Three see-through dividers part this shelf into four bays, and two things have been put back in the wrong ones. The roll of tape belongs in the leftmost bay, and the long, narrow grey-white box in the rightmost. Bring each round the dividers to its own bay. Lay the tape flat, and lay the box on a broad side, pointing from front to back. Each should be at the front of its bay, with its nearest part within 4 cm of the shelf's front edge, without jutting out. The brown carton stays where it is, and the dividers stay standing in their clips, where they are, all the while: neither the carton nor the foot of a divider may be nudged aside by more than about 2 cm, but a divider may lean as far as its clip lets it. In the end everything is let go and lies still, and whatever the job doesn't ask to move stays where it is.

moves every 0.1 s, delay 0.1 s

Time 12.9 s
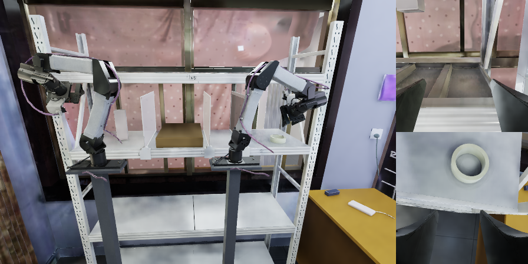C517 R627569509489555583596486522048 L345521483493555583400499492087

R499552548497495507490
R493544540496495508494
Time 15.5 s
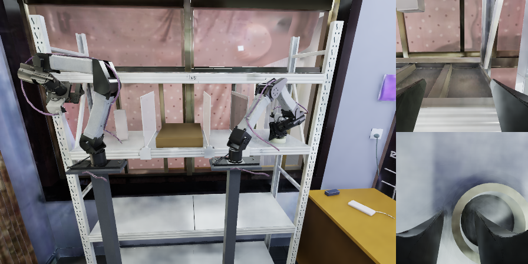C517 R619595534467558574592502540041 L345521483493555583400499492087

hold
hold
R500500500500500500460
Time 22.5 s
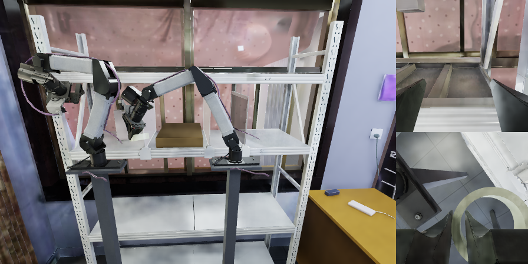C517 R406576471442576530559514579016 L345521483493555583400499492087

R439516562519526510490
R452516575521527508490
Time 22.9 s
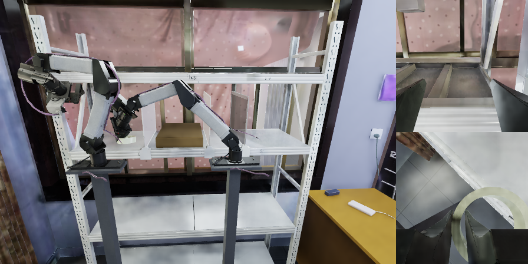C517 R388582489444563553574510567016 L345521483493555583400499492087

R490524581519526503490
R503530559513520498490
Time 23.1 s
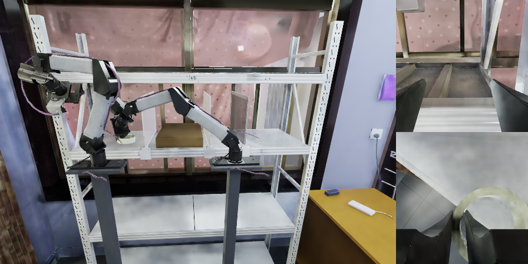C517 R387586501450559563581507559016 L345521483493555583400499492087

R509533540509514495490
R511528525506509495490
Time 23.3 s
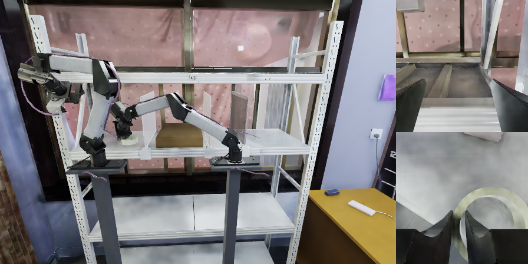C517 R389591506455559567584503554016 L345521483493555583400499492087

R508522518505507496490
R505514513505506497490
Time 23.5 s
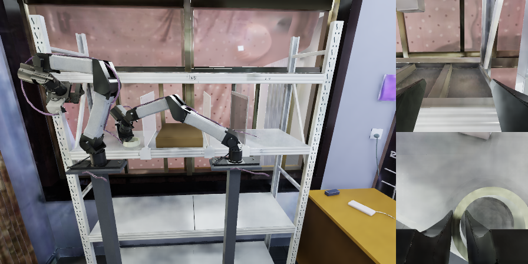C517 R389592508456559568585503553016 L345521483493555583400499492087

R504514509505505497490
R503513508505505498490
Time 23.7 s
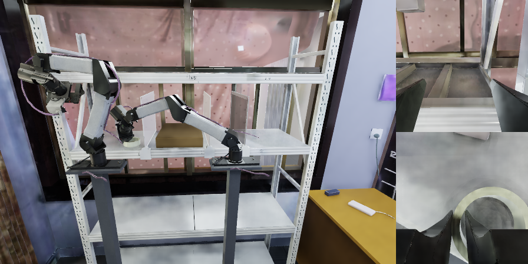C517 R390593508456559568585502553016 L345521483493555583400499492087

R503511508505504498490
R503511507505504498490
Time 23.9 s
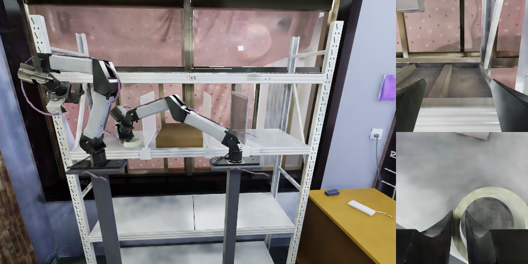C517 R389592508456558568585503553016 L345521483493555583400499492087

R504513507504504497490
R505513506504504496490
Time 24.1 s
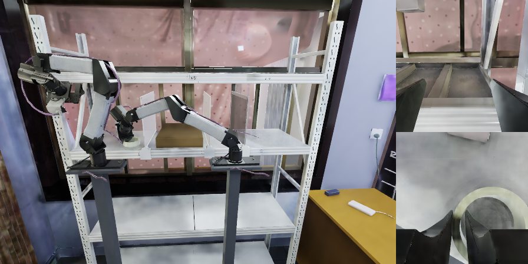C517 R390594509458557570586501551016 L345521483493555583400499492087

R503510504503503497490
R501502503
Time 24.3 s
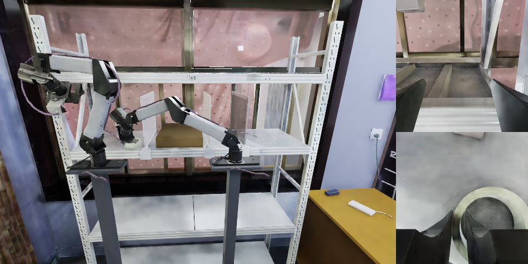C517 R390595510459557572587499550016 L345521483493555583400499492087

R501502501
R500502500
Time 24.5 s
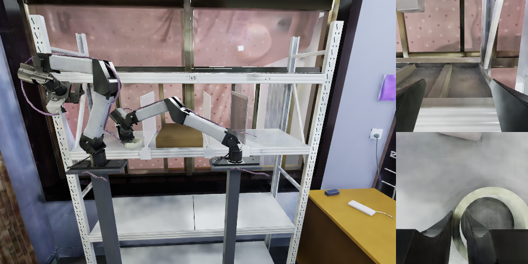C517 R390595510460556572587499549016 L345521483493555583400499492087

R500502500
R500502499
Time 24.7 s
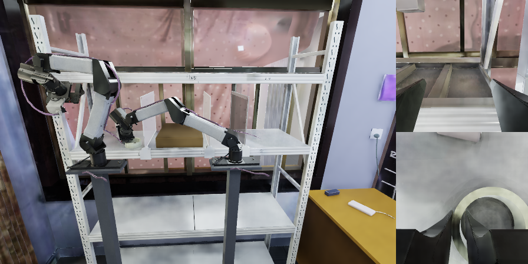C517 R390595510460556573587499549016 L345521483493555583400499492087

R500502499
R500502499
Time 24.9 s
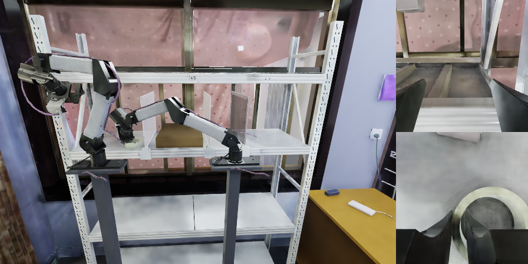C517 R390595510460556573587498549016 L345521483493555583400499492087

R500502499
R500502499
R500502499
R500502499499499500526
R500502499499499500526
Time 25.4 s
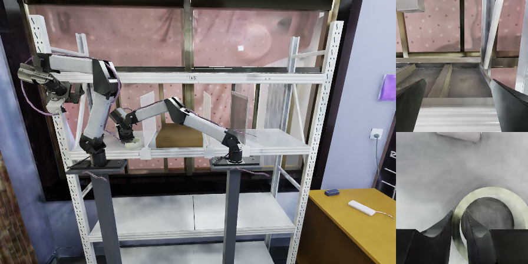C517 R390595510460556573587498549019 L345521483493555583400499492087

R500502499499499500520
R500501498
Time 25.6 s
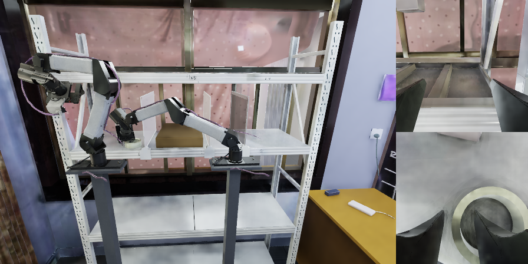C517 R390595510460556573587498549040 L345521483493555583400499492087

hold
hold
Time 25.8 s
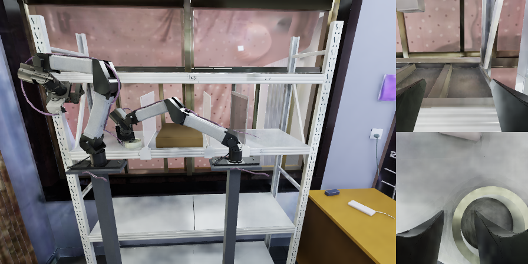C517 R390595510460556572587498550040 L345521483493555583400499492087

R502480499500500502500 L503505503498504507500
R503459499501500505500 L506510505497507515500
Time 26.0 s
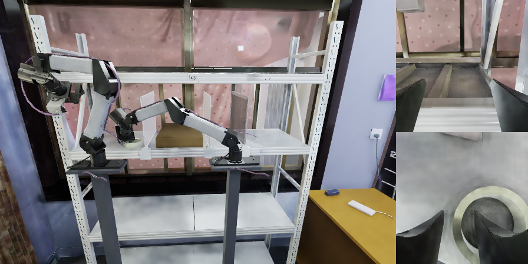C517 R391596510460557572587498550040 L345521483493555583400498493087

R503441484502495505500 L511518508495512524500
R502424469502491506500 L515523509493515529500
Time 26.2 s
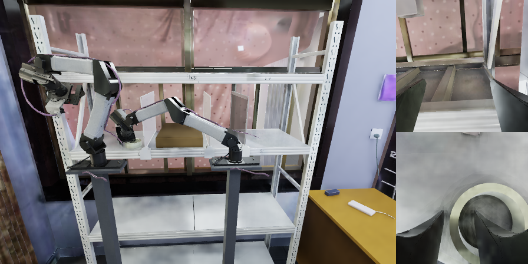C517 R394594509461559571586496551040 L346524485490555583402481500087

R502415453502483506500 L516526510491517532500
R503416439501476506500 L516529510490517535500
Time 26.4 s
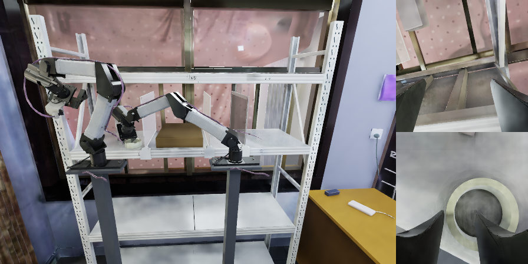C517 R394583502454558568582497557040 L349527487487556582407464511087

R512424434501471504506 L515530510490517536500
R521433437500470502506 L515530509490517536500
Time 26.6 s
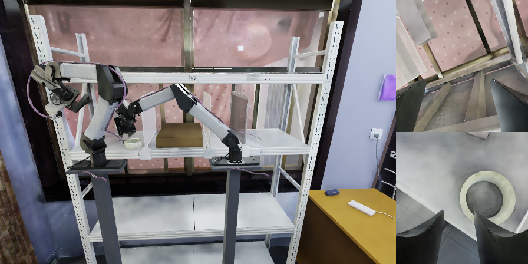C517 R396576494446557562575498566042 L351530489485556581415450518087

R532436446501471501510 L513530510491517537500
R538434452502472503507 L512530510491516537500
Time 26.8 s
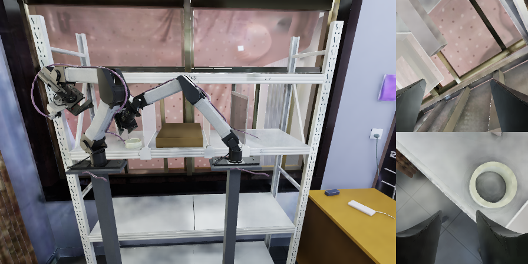C517 R403567484438559552562497578050 L354535492481555582433432530087

R545430462502475506510 L512529510491516538500
R550429469502477508506 L511527510492515538500
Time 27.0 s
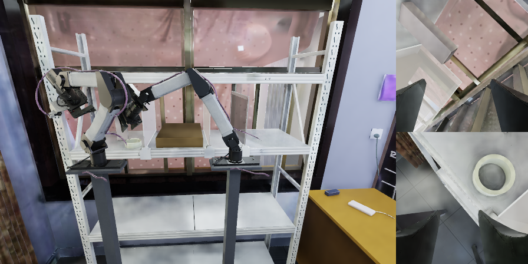C517 R411558479431558544553498585056 L357539494478552582452421538087

R555432478502479509509 L509526510492515539500
R559437485502481510506 L508527511492515539500
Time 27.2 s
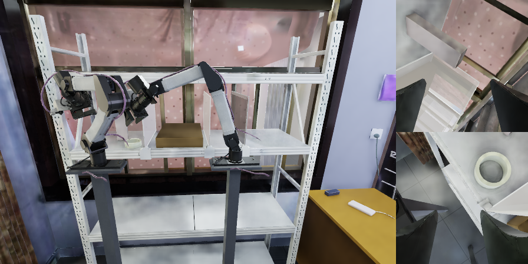C517 R420549475425555537543499590061 L360542497476549584473414543087

R563443492503483511510 L508526511493514540500
R566447497503485511507 L508526511493514541500
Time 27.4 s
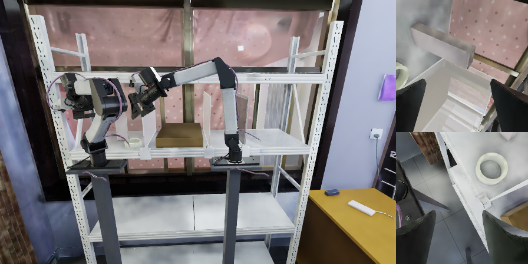C517 R428542475421552533539500592065 L361544499475546585490411545087

R567451496504486512510 L508525510494513541500
R568455494504486512507 L507524511495513542500
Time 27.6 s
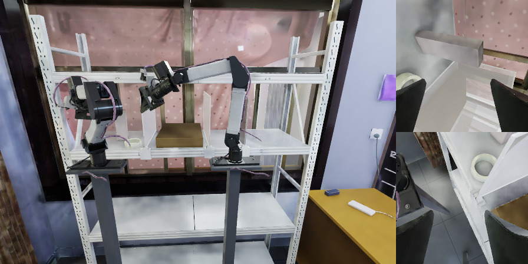C517 R439535476416546530534501594071 L365547502475540588513411545087

R569459492505487513510 L508524510495512542500
R569462490506488514506 L509525510495512543500
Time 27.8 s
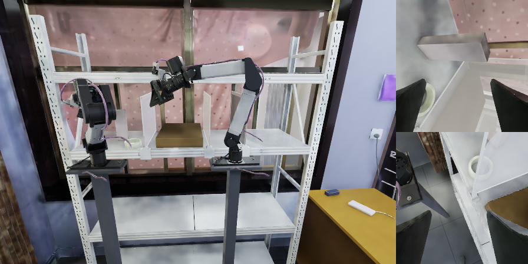C517 R451528477412540527530501595078 L368550504475535590535417542087

R569464486508489515509 L509523510495511543500
R569467482509490515507 L508522510496510544500
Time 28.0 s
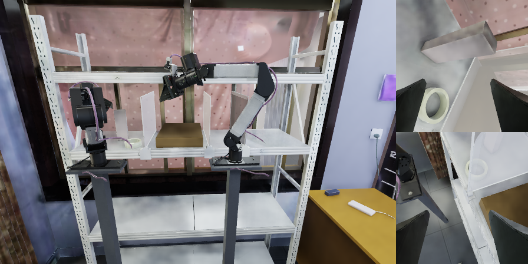C517 R466520477408529526527499596085 L372553507478529593560429536087

R564471478510491515500 L509520510496510544500
R558474475511492514500 L509519509495509545500
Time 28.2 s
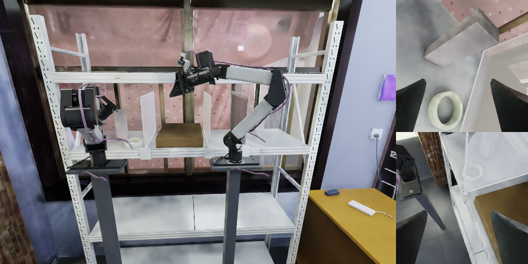C517 R478515475406519527527496596086 L376555510480523595577444530087

R548479473511493513500 L508516513494509545500
R539486473510494510500 L507515516492508546500
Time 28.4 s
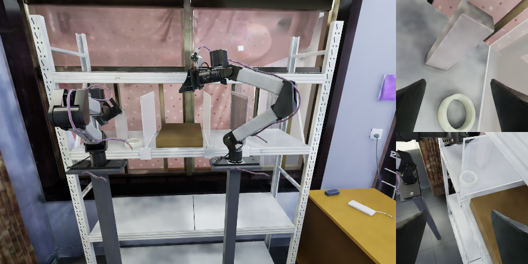C517 R485511473405511528527493596086 L379556512482520596587457525087

R523493478506494506500 L500511524489505539500
R510497484503495503500 L495508530487502532500
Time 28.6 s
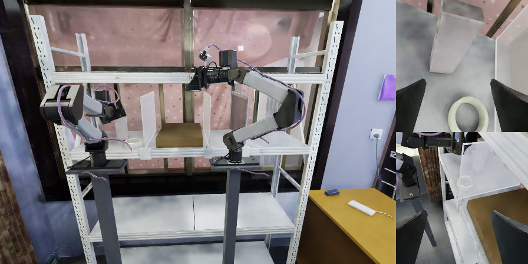C517 R490509470404506528527489596086 L382560515484522596595477521087

R502502489501495501500 L487502532489498521500
R502502492 L486493533494497513500
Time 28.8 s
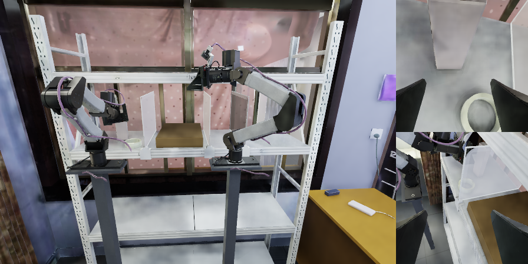C517 R490509469403506526525489596086 L381565520483532593597491521087

R503501493 L488488522499497507500
R503500494 L492488513501497505500
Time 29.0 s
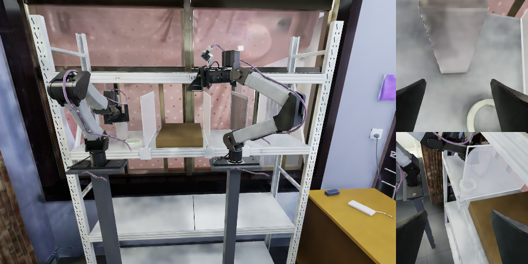C517 R490510469403506524524489597086 L380566523481535592597495522087

R503500496 L494485508503498503500
R502501498 L495484508504498503500
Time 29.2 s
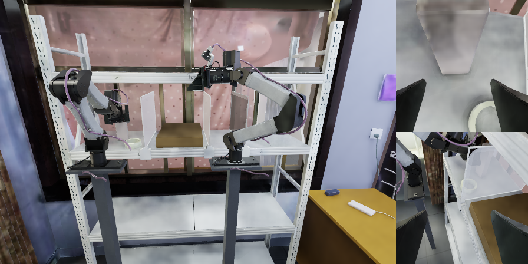C517 R491509468403505523523489597086 L379566524481535592597496522087

L495485507503498502500
L496486507503498502500
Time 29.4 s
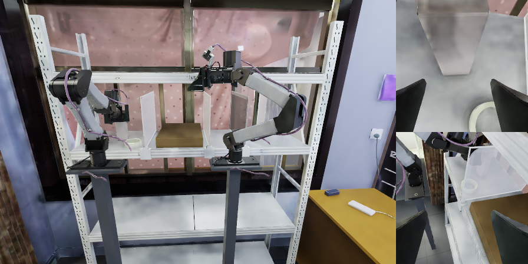C517 R491510468403505523523489597086 L379564524480534592597496523087

L496489505503498502500
L497495502
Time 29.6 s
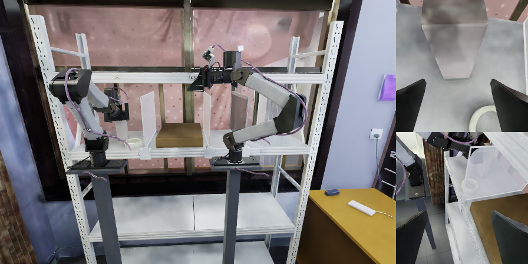C517 R491510468403505523522489597086 L378563525479532592597497524087

L498498501
hold
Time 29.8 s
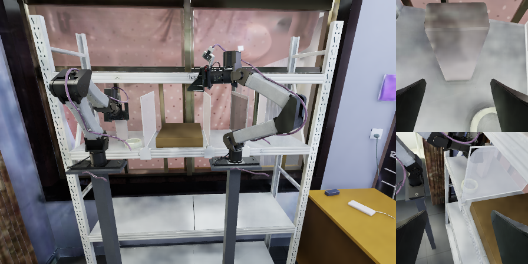C517 R491510468403505523523489597086 L378562525478532592597498524087

hold
L501498501
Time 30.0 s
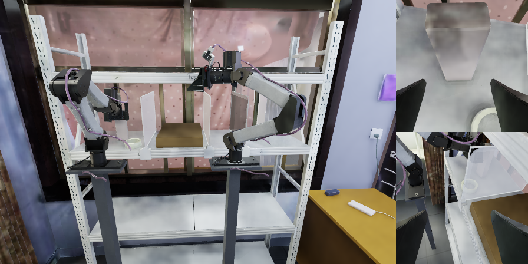C517 R491510468403505523523489597086 L378562525478532592597498524087

hold
hold
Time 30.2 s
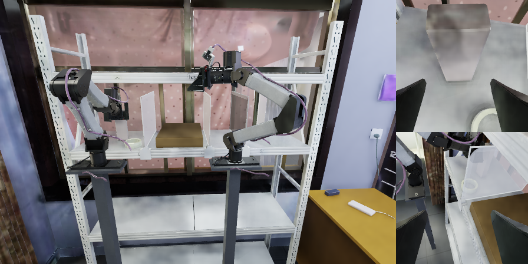C517 R491510468403505523523489597086 L378562525478532592597498524087

hold
L494503511497499499500
L488506521495497499500
L490512527493497499500
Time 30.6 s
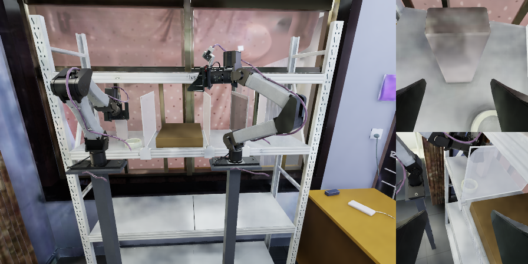C517 R491510468403505523523489597086 L376563530476535591597499526087

L494517527492499499500
L497516524493500499500
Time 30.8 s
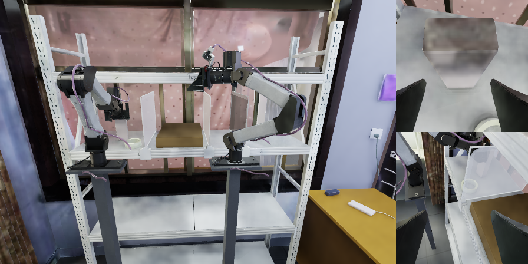C517 R491510468403505523523489597086 L375566535476539589596500526087

L497513522494500499500
L497511514496500499500
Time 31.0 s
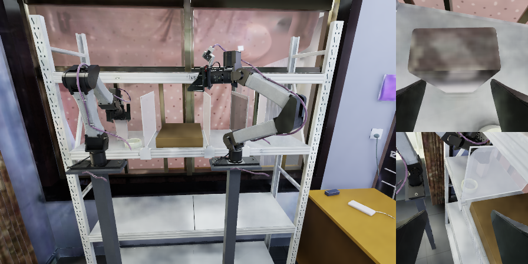C517 R491510468403505523523489597086 L375567539476541588596500527087

L498510508497500499500
L499509502
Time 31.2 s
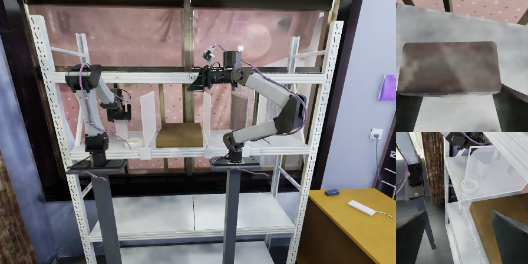C517 R491510468403505523523489597086 L375569540476543587596500527087

L499505501
hold
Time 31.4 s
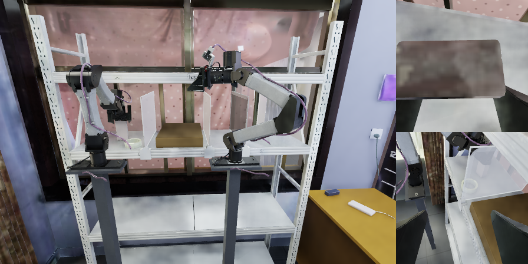C517 R491510468403505523523489597086 L375569540476543587596501527087

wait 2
L499502500
hold
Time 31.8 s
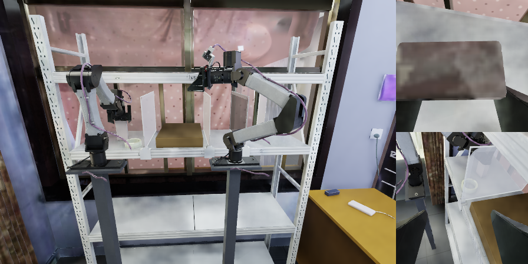C517 R491510468403505523523489597086 L374569540475543587596501527087

hold
hold
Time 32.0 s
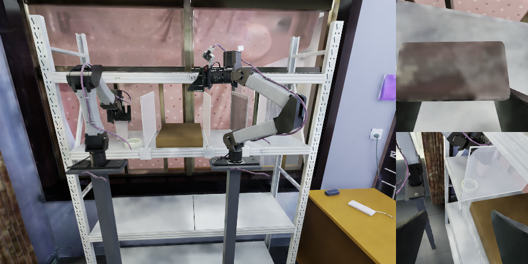C517 R491510468403505523523489597086 L374570540475544587596500527087

hold
L501501500500500500460
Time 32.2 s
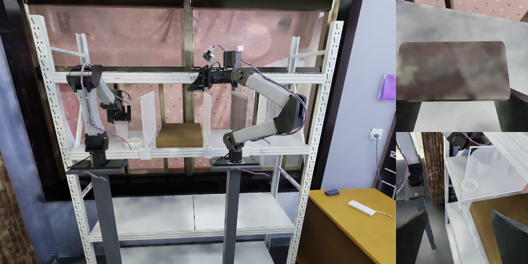C517 R491510468403505523523489597086 L374570540475544587596500527087

L501501500500500500460
L501500499499500500460
